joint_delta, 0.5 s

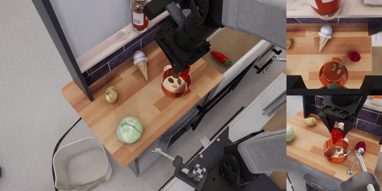R joints -15 80 56 -47 -5 -15, 253 -65 203, 34 1 -94, 2 -100 0, 34. Camera 79 217 679, 34 -30 -89, -65 -76 1

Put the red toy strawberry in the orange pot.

R505536449611501503466
